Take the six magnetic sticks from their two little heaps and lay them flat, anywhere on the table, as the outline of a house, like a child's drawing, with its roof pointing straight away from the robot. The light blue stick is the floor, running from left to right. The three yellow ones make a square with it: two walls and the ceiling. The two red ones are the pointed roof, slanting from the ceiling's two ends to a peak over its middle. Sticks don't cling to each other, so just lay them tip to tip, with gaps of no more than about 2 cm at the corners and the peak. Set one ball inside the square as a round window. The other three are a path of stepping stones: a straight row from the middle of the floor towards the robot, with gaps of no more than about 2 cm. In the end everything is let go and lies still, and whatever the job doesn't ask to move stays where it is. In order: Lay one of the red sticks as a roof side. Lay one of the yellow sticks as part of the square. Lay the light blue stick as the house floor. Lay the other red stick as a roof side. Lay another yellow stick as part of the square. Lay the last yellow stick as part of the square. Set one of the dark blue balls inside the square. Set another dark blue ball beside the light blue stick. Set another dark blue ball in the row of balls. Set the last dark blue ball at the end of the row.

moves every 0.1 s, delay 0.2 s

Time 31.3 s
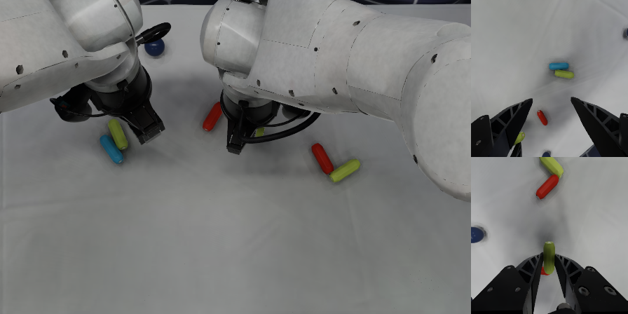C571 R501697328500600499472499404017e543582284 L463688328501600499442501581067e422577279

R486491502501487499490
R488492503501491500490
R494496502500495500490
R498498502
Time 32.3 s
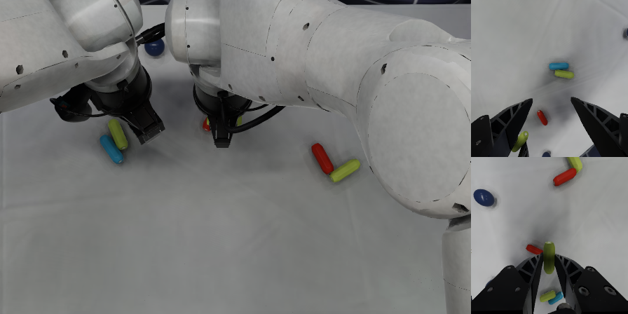C571 R494693329500600500497500400017e536580283 L463688328501600500442501581067e422577278

R500519499 L481519493e501499500
R499518499 L482519493e504498501
R499517499500499500490 L482517495
R499516499 L486516496
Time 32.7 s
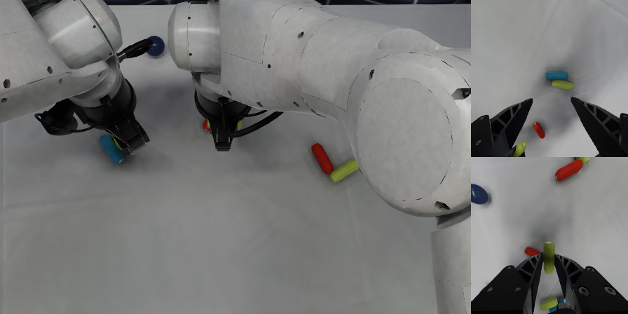C571 R494698329500600500497500400017e535584284 L456695326502600500442501581067e420578278

R500516499500498500490 L487517495
R500515499 L489517497
R500513498 L491516498500500501500
R500508499 L495510499
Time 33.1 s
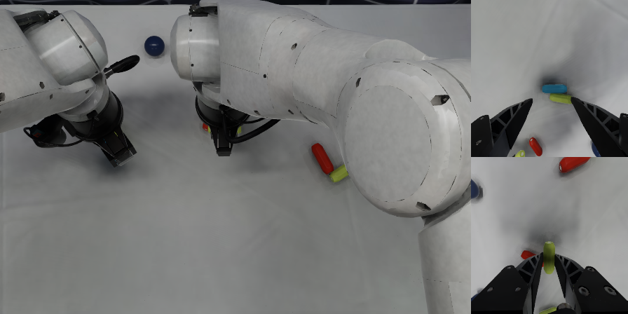C571 R493704330500600501499501400017e534589284 L451702324501600499442501581067e420580278

R500507499 L497508500
R500507500 L497509501
R500507499e503509502 L497509500
R500506499e504509502 L498507500
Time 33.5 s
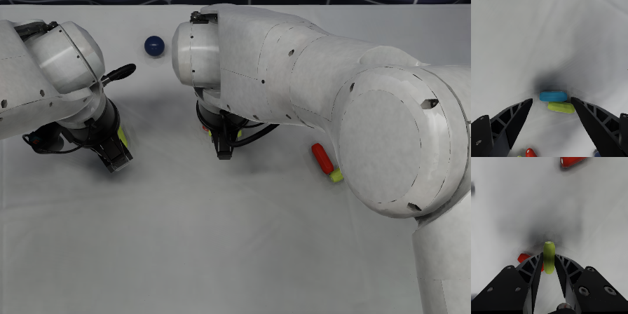C571 R493707329500600501499501400017e534591285 L449706324501600499442501581067e419583279

R499505499 L500506501
R500505500 L500506501
R499504500 L500505500
R499504499 L500505501
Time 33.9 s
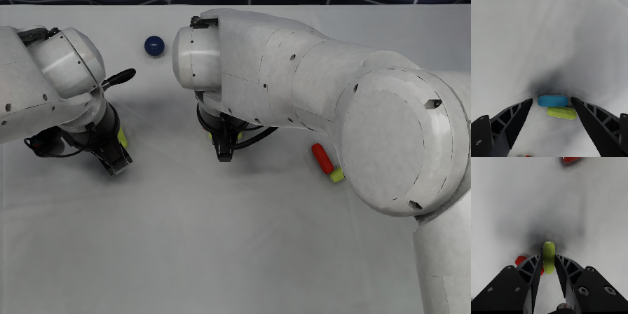C571 R494709330500600501499501400017e535594285 L449709324501600499442501581067e420585280

R499504499 L500505501
R500504499 L500504501
R500502500
hold
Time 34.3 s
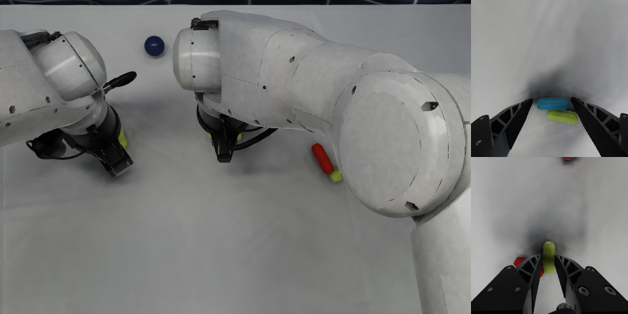C571 R493711329500600500499500400017e535595285 L448710323501600499442501581067e420586280

hold
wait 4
R500501500500500500520 L500500500500500500475
R500500500500500500520 L500500500500500500475
R500500499500500500514 L500500500500500500485
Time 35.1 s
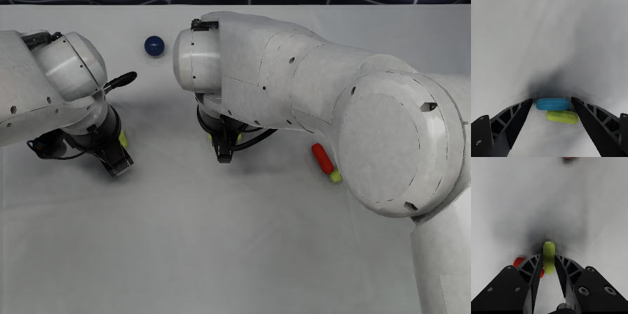C571 R493711329500600500499500400019e534595285 L448711324501600499442501581063e420586280

L500499500500500500492
R502493499 L503493499500499500492
R504486499500502500500 L505486498500498500492
R512480498500508500500 L513481497501492500490
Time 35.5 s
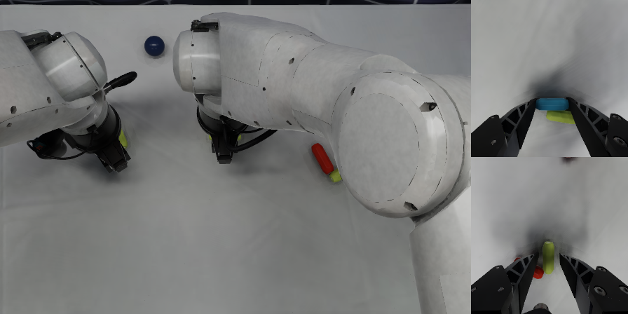C571 R494711329500600500499500400036e535594285 L449711324500600499442501581051e420586280

R518479497500513500500 L519480495501487500490
R526477496500516500500 L528478492500484499490
R529476494500518501500 L531476491500482499490
R532474493500519501500 L534475490500483499490e514480500
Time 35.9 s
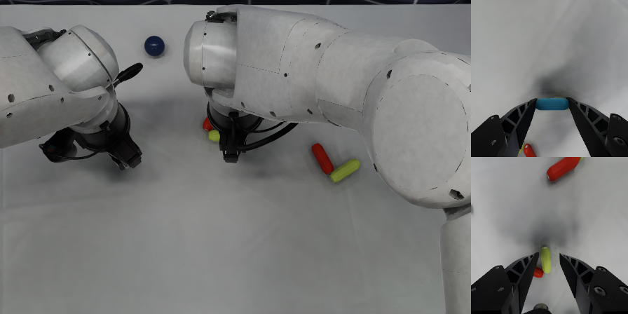C571 R499704327501600500487500401036e541588285 L454704322500600500430500572050e420582279

R533474493500518500500 L535475490500484500490e521478501
R533474493501518500500 L532476492500483501490
R532474493501519501500 L533477491500483500490
R529477494500518501500 L530479492501484500490
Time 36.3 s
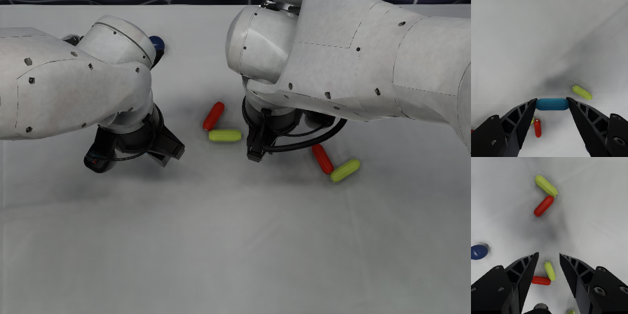C571 R512695324501600500461500408036e554579283 L467695319500600500413500550050e425576279

R525479495500518501500e513475486 L526481493501483500490
R520484496501513501500e503475488 L520485494500488500490
R517485499502508499500 L516487496500493500490
R508491499501504500500 L509493498500496500490
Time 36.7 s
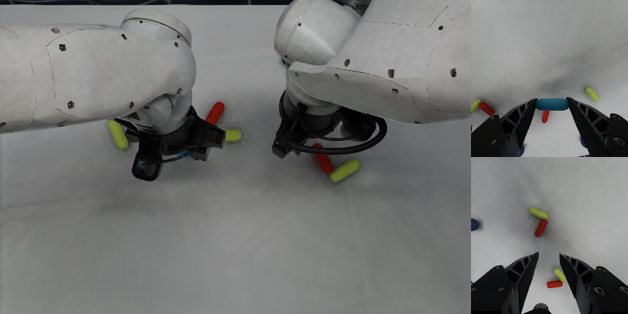C571 R523688321500600499439499421036e564571279 L479687316500600500404500527050e432570279

R503497500 L504497499
hold
hold
hold
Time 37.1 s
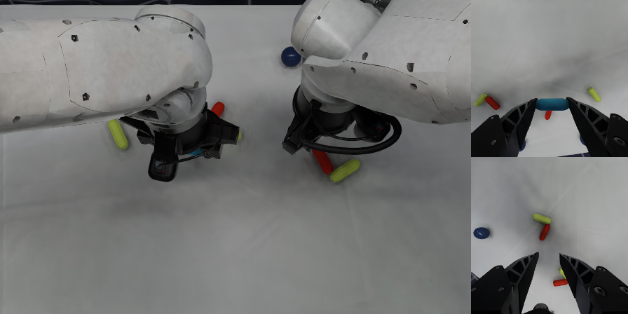C571 R526685321500600501435500424036e565568277 L482685315500600500402500522050e434568279

R503507498499501500500 L506506498
R507514497499503500500 L511512497500499500490
R509520497500507500500 L514518495500497500490
R509522497500510500500e495508505 L514520495500495500490
R508523495499511500500e494508506 L513521494499495500490
R507521497499510499500 L512520495499495500490
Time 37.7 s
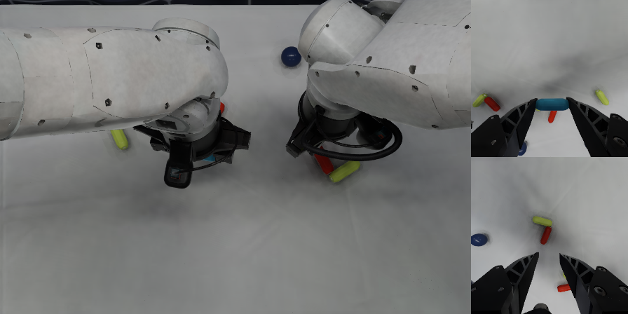C571 R528690321499600501430500429036e565570278 L486690314500600501402500518050e438571281

R506519498499511499500 L511519496500495500490
R506519497500511500500 L511518496500495500490e504518506
R505518497500511500500 L509517496500495500490e502519506
R505518496499511500500 L508517497499495499490
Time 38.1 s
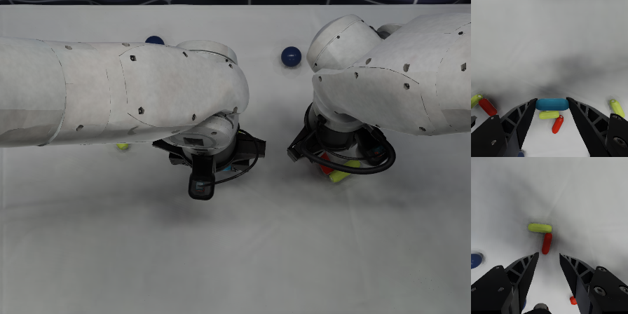C571 R531698321500600500419500441036e564574280 L491697313500600501401499511050e442577283

R503516498499510500500 L506516498499495499490
R502515498499509500500 L505515498500495500490
R501509499500505500500 L503509498500497500490
R501508499 L501508499
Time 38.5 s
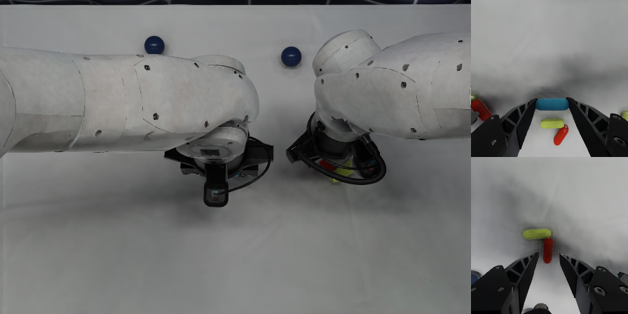C571 R533705320500600500411500454036e564578281 L494704312500600501400500504050e444583285

R501508499500501500500 L500508500500498500490
R501508499 L500508499
R500507500 L500507499
R500506500 L500506500
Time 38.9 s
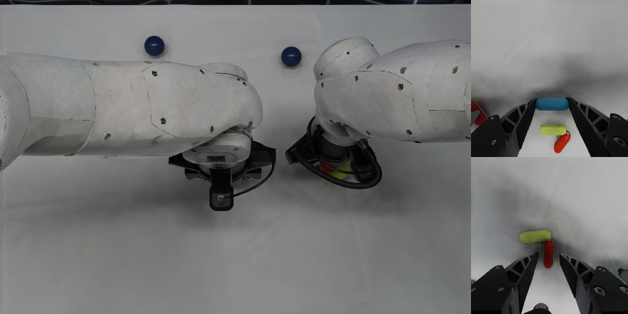C571 R533708320500600500410500457036e564580282 L494707312500600501400500501050e445585286

R500505500 L500506500
R500504500 L499505501
R500504500 L499505501
R500505500 L500505500
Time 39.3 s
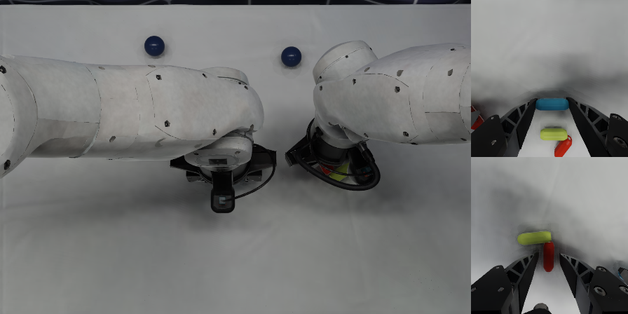C571 R533710320500600500410500457036e564582282 L495709311500600500400500501050e445587286

R500504500 L500504499
R500502499 L499502500
hold
hold
